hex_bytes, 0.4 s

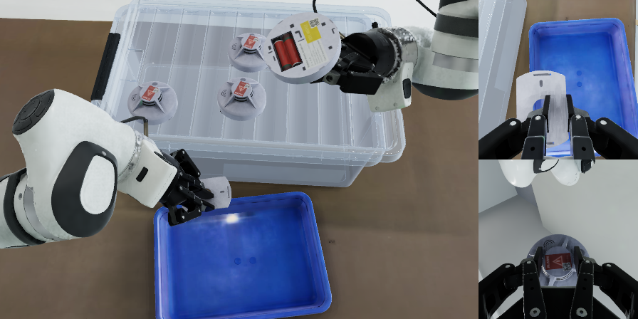R 81 458 407, -74 -45 -50, 60 -11 -79, 45. L -66 725 332, 53 84 4, 5 2 -100, 21. Camera 910, -1 87 50, 100 1 0

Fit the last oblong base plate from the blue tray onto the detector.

800800800800800800F0EA7176F42C85790A7C8FEB
